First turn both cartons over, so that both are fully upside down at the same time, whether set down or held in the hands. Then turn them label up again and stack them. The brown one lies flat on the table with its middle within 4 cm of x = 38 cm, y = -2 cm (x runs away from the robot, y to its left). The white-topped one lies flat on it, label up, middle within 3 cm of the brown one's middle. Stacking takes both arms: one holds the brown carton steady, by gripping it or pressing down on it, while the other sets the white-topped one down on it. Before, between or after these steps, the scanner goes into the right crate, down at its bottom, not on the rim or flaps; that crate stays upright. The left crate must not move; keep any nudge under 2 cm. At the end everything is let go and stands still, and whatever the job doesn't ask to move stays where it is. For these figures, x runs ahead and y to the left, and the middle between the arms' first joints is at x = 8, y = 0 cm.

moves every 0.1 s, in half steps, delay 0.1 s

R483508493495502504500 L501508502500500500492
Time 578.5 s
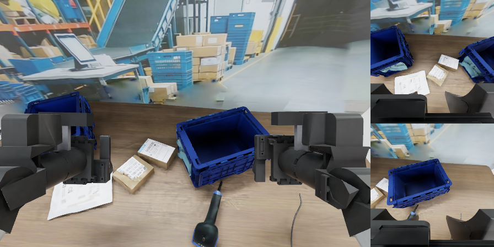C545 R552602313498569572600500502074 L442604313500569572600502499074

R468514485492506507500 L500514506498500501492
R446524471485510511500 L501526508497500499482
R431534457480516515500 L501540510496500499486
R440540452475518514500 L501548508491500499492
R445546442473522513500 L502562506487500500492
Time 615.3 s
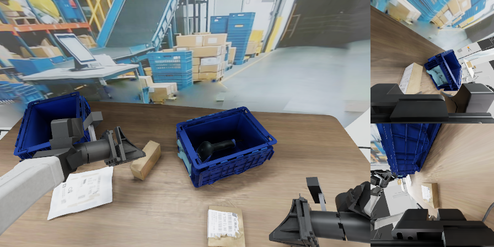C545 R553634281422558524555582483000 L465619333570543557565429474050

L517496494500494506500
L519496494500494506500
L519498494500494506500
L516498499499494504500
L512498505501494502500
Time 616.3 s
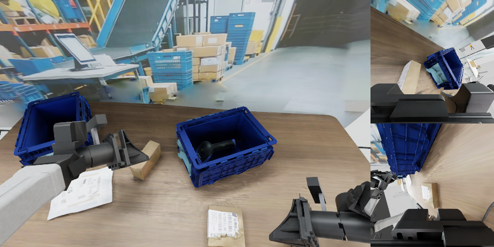C545 R553634282422558524555582483000 L467620330567545559569432474050

L508494506
L508494506
L508494506
L508494506
L506494504
L504494505
L499494504
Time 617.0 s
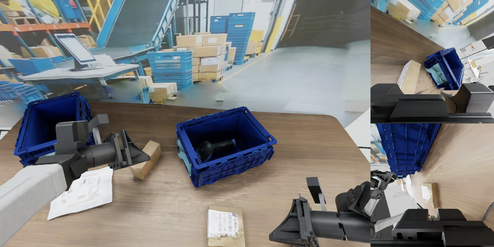C545 R553634282422558524555582483000 L468620330566546559570433475050

L499494504
L501494504
L501494504
L501494504
L501494504
L501494504
L501494504
L501494504
L499494504
L499494504
L499494504
L499494504
R499504503500498500500 L511498490503498501500
R495508504500494500500 L525502475504496505500
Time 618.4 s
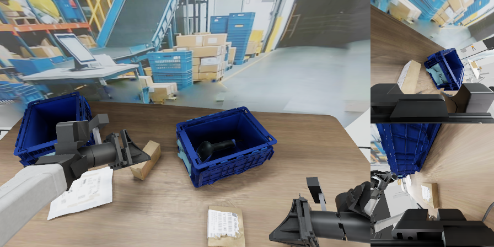C545 R553634282422558524555582483000 L468619330566547559570433476050

R492514507500492500500 L541512453505492509489
R490518509499488498500 L551528437501490510489
R489518510501486497500 L544536442499486511500
R490522514503486497500 L538540448499484511496
R490524514505486496500 L538538448500480513490
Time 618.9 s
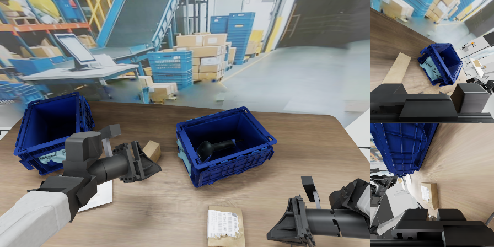C545 R552636283420556519554582483000 L480619319562547563574438473029

R492526513504486494500 L533538452500480513500
R492526515506486494500 L536538450500480513493
R492526515508486493500 L535540451500478513491
R494526515508486493500 L529542453498480513500
R496528514506488494500 L530544450496478514493
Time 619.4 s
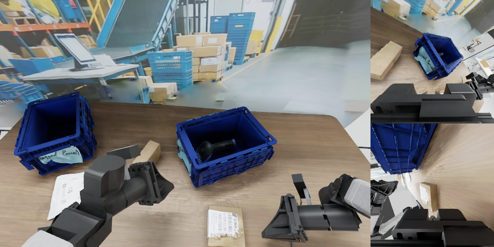C545 R550639284418556514554583486000 L492622306555549568580445475024

R496528514506488494500 L528544451499476515490
R497526511506490494500 L526546451499476515500
R497526509506490494500 L524548450499476515496
R497526509506492494500 L522548453499474517493
R496524508506492494500 L519546456499474517500
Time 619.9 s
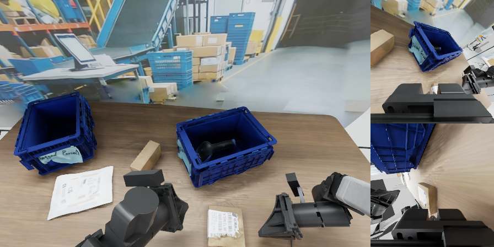C545 R549641285418556512554583487000 L502625296548550572584451478005

R496524508506492494500 L520560464499476517496
R496524506506494494500 L517580475497474518495
R497524505506494494500 L506586487495478518500
R495524504504494494500 L497602503493482517500
R494526502504494494500 L492604520495486512500
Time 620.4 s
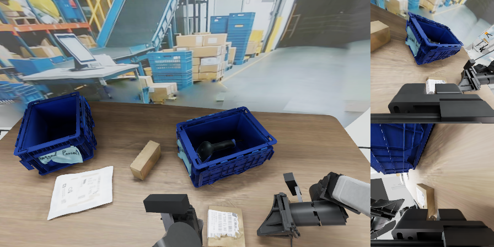C545 R549644286418556512555583490000 L511632289539551577589457484000

R492528501503494495500 L493598517496490508500
R491530499503496495500 L492592509496494506500
R491530497 L496570506
R489532493 L504556505
R477526495 L508546499
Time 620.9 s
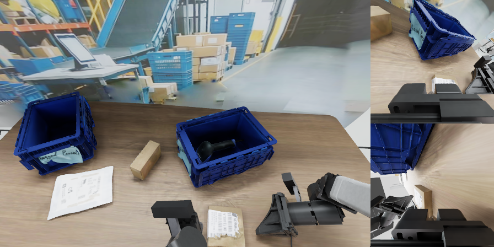C545 R549646287419557512557582492000 L512644291536552578590458487000

R465522495 L513540494497498505500
R457516497 L506536492496498508500
R456510502 L499532496496498508500
R458504507 L494526502497498505500
R459500509 L494524502497498505500
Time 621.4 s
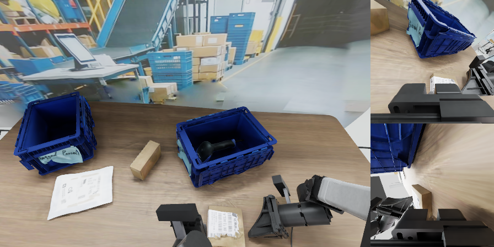C545 R543650286418557508557582490000 L514646290536551578589457487000

R458496512508502498500 L494526500496498508500
R458496512508502498500 L493530498496498508500
R470494510508502498500 L493530498494500508500
R479494507506502500500 L494530496494500508500
R485484505507502502514 L498530492494502506500
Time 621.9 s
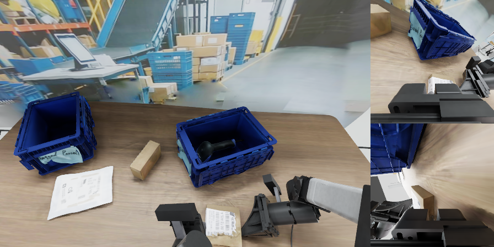C545 R538650287419559508558581490000 L514645291534550580590457489000

R484476503506502506507 L499530492492504507500
R484466503508502510516 L499530492492504507500
R484458501507502515507 L505532488491506505500
R481450500509500520526 L505532488491506505500
R475442502509500527517 L508532485489510504500
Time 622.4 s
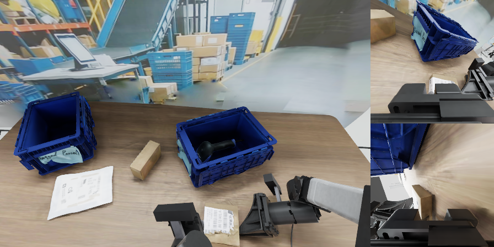C545 R538649287418557509556582491024 L512645293530549582591459491000

R465440503509502533521 L510532484489510504500
R459444503507502535511 L515530482488512502500
R454450500504502539515 L517528482489514499500
R452456501504500539507 L522526482489514497500
R456460500503498535516 L524524482489514497500
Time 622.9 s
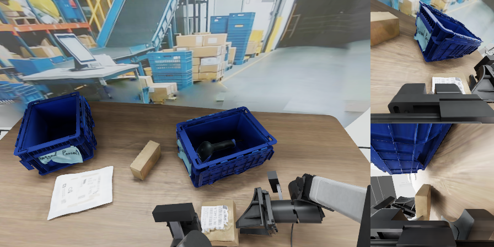C545 R535642289411543513543590494050 L510646293527550582592462493000

R461460498501498529511 L524522482491514497500
R468460498502496520516 L524518484490514495500
R476460497502496512508 L523518486492512496500
R472472497499496496505 L519518487492510496500
R466482498498498482500 L513520489494508500500
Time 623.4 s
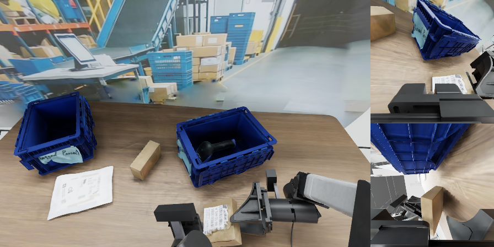C545 R531636289406531513530595495075 L512646292531551580591460491000

R460486500498498469500 L507524489492508502500
R460494500498500461500 L507524489492506502500
R473502502496502470500 L506524492492506502500
R485510501494504481500 L505524490492506502500
R497518499493504485482 L505524490492506502500
